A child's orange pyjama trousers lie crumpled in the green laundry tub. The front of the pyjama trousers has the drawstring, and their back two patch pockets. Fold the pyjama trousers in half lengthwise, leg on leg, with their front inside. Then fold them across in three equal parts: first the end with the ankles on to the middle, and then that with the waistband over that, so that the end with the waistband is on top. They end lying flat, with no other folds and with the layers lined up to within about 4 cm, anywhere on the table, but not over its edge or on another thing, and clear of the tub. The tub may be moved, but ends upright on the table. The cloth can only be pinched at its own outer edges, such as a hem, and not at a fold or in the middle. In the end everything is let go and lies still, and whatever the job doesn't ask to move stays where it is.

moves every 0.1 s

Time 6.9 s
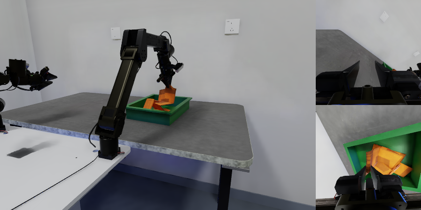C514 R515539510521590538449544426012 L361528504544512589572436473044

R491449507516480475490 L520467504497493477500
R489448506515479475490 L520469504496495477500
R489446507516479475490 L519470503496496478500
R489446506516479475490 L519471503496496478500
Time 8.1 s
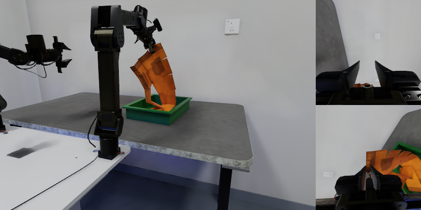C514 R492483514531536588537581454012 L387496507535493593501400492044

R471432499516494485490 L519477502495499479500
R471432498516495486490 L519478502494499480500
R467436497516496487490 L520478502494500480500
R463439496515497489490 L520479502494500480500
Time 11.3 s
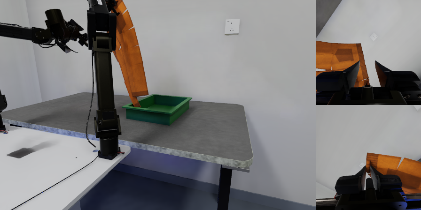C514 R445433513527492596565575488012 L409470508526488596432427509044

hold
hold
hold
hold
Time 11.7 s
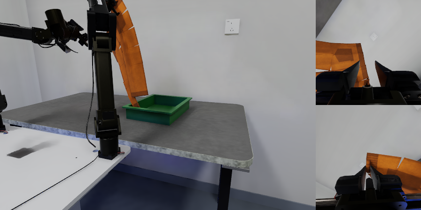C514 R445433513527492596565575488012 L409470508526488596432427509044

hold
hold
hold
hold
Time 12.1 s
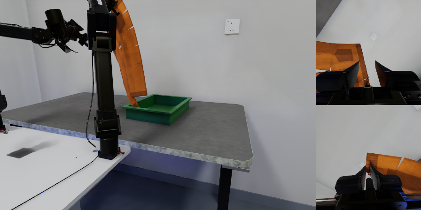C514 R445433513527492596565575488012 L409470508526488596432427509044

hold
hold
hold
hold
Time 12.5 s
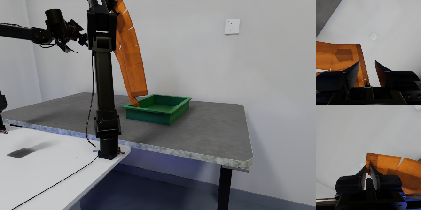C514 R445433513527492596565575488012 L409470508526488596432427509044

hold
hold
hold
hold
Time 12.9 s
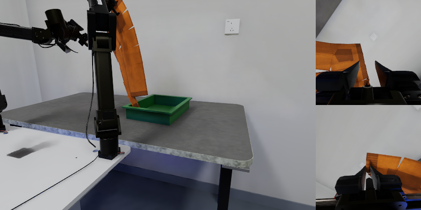C514 R445433513527492596565575488012 L409470508526488596432427509044

hold
hold
hold
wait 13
L502500504500503501500
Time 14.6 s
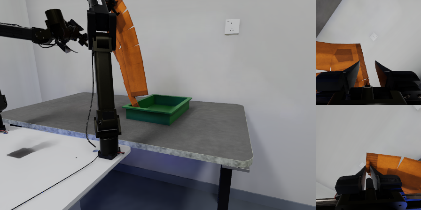C514 R445433513527492596565575488012 L409470509526488596432427509044

L504500509500507501500
L508500520500517500500
L512499527499526499500
L516500530499531500500
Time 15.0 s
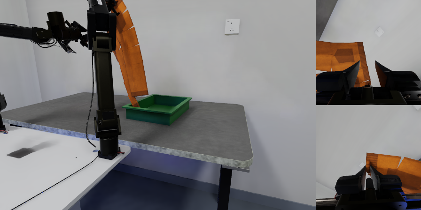C514 R445433513527492596565575488012 L411471518546489588437426523044

L518501528498532500500
L518499527498533499500
L518499526499533499500
L518499525499533500500
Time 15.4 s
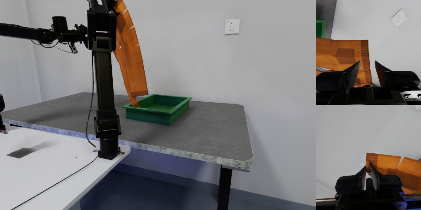C514 R445433513527492596565575488012 L417472530576491564452426547044

L517498524499532500500
L517497520499527499500
L518498516499522499500
L519497510500513499500
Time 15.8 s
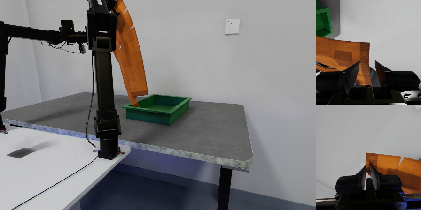C514 R445433513527492596565575488012 L424472539592493538469427561044

L517497507500506499500
L512495504
L508495502
L504496501
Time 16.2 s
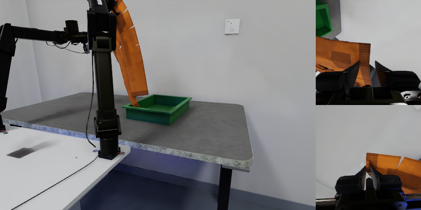C514 R445433513527492596565575488012 L428472540593493535471427562044

L502497500
L500497501
L500497500
L500498501
L500498501
L500497500
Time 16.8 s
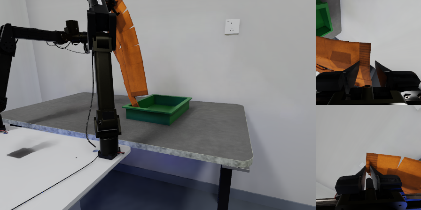C514 R445433513527492596565575488012 L429472540593493535471427562044

L500497500
L500498500
hold
hold
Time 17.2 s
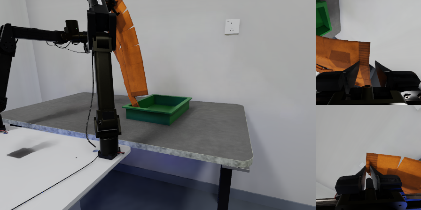C514 R445433513527492596565575488012 L429471540593492535470427562044

hold
hold
L500500500500500500460
L500500500500500500460
L500500500500500500470
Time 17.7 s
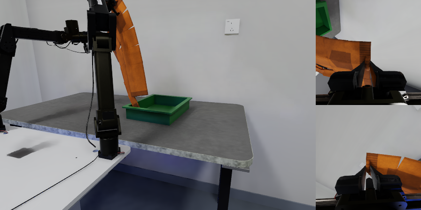C514 R445433513527492596565575488012 L429471540593492535470427562013

L500500500500500500487
L500500500500500500487
L500500500500500500487
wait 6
R499501499501499502490 L497497498502498502490
R499501499501499504490 L494494496504495503490
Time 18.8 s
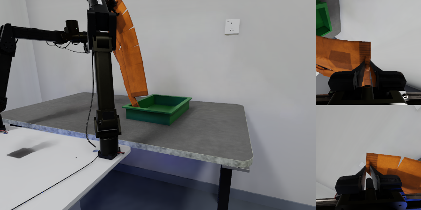C514 R445433513526493596564576488012 L428471540593493536470426561013

R499500496504498509490 L485484491510490506490
R499501494507497514490 L478475487516485508490
R498501492508497516490 L475472485519483510490
R498500492509496517490 L475474486519482510490
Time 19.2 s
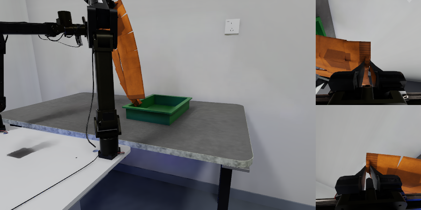C514 R445435511525491596554584493012 L422463536587492548468416544013

R498501493509496516490 L475477487518482511490
R498500493509496516490 L474477487518482511490
R497500493508496517490 L473476487519482511490
R497500492508496517490 L473476486519482512490
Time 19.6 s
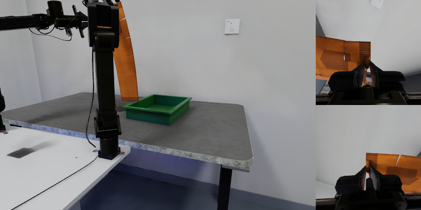C514 R445437508523486596535594505012 L412452530575488566473404513013

R498501492508496516490 L473475486518481512490
R498501493508497516490 L473475486518481512490
R498500491508496516490 L475477485518482511490
R499501489508496516490 L478478483519483511490
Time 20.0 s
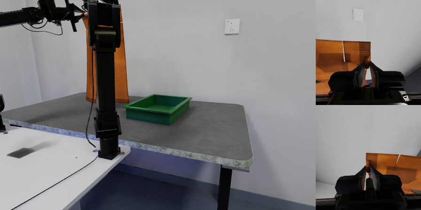C514 R444439505522483596517598514012 L403443525561481577486402487013

R500501483505489509490 L489486477514498508490
R499500478502482502490 L497493472509513506490
R498500474501478497490 L506499466506523506490
R496503473499477495490 L511503464505526506490
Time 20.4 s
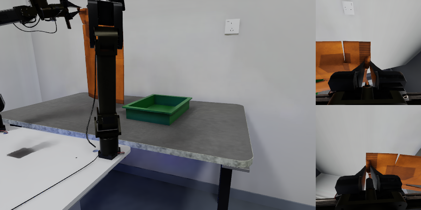C514 R445439497502480598510597520012 L403440515573477565489403477013

R494506474498476494490 L514506463504527506490
R494507474498476495490 L514507463504527506490
R494509474498477495490 L517507461504526505490
R494509474498479495490 L519508460504526505490
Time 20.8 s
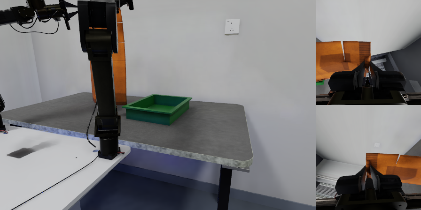C514 R445441487474483595511597521012 L410443501591480536488403477013

R494509474498480496490 L522510460504526505490
R494510474498480496490 L523511460504527505490
R495512474497480496490 L524511460504527505490
R495510473497480496490 L523509459504526504490
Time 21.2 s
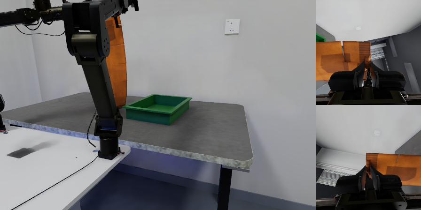C514 R444445477451488586512597520012 L420448487599486502487403479013

R494510474498480496490 L523509459504526504490
R494511476498480495490 L522510461504526504490
R494511480498481495490 L521512464504524504490
R494511482498481496490 L520512467504523504490
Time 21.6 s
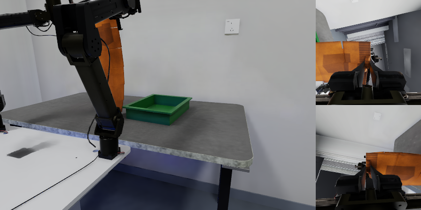C514 R442450469431494572512597520012 L430452473595492471486403480012

R494510487499484497490 L516509473504519503490
R495508490500488497490 L512508478503515502490
R497503493500492497490 L506504485502510501490
R498502495501495498490 L503502490502507500490
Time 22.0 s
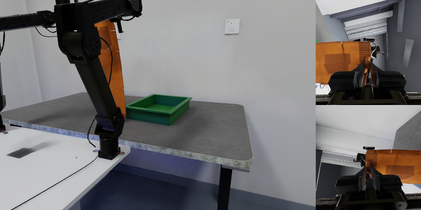C514 R440453466421497561511597519012 L435456466589496454486403481012

R499501497 L500500494502503500490
R500499498 L499499496
R500497499 L499498498
R500498499 L499498499
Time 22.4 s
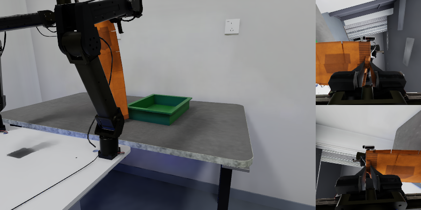C514 R440453466420497560512597520012 L435456466588496453486403481012

R500498499 L499499499
R500498500 L498498498
L498498499
L499498499
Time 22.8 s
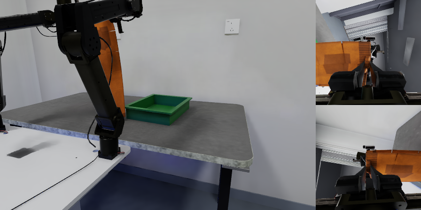C514 R440453466420497560512597520012 L435456465588497453486403480012

L499498499
hold
hold
hold
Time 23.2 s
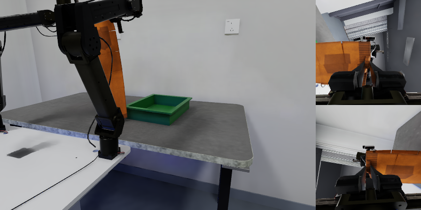C514 R440453466420497560512597520012 L435456465588496452485403480012

hold
hold
hold
hold
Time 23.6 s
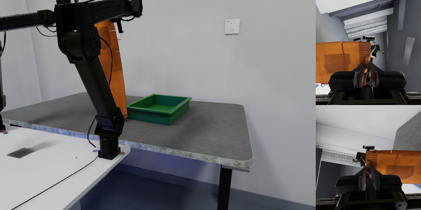C514 R440453466420497560512597520012 L435456465588496452485403480012

hold
hold
hold
hold
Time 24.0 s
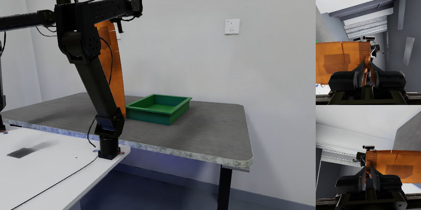C514 R440453466420497560512597520012 L435456465588496452485403480012

hold
hold
hold
hold
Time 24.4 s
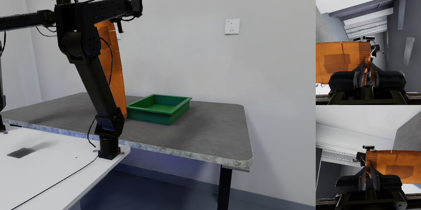C514 R440453466420497560512597520012 L435456465588496452485403480012

hold
hold
hold
hold
